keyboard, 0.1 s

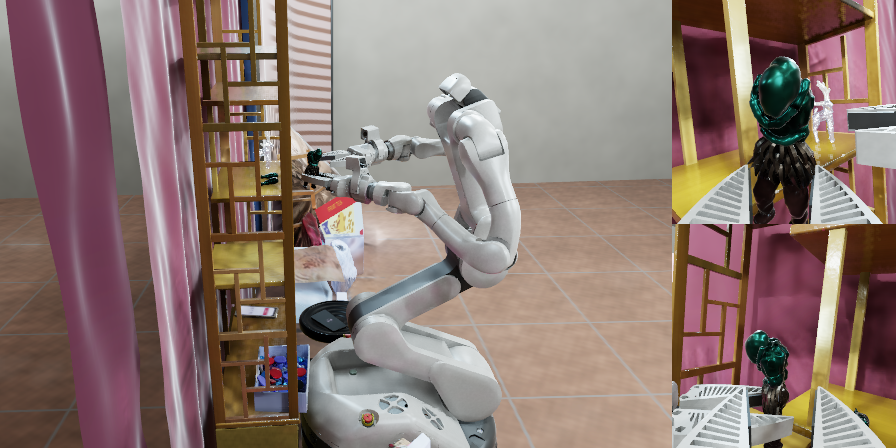R -28 473 1902, -79 0 -61, -60 -10 79, 56. L -80 513 1854, -78 -1 62, 62 9 78, 51. Camera 1172, 0 34 94, 100 0 0

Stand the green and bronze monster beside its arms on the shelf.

R> s2 L> w1 l1 x41
